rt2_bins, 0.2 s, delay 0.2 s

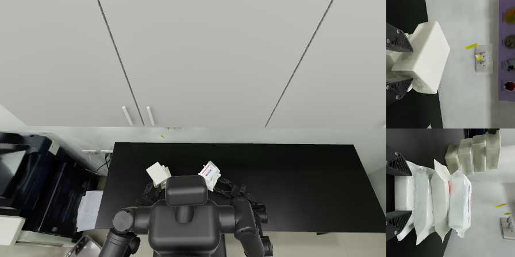R 305 -187 27, 47 86 -19, 88 -47 0, 56. L 243 191 172, 92 -28 -27, -29 -96 0, 43. Camera -133 -37 1405, 53 1 -85, 1 -100 0

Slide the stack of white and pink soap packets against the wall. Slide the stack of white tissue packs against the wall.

0 128 139 128 128 128 102 124 132 129 127 128 128 128 156
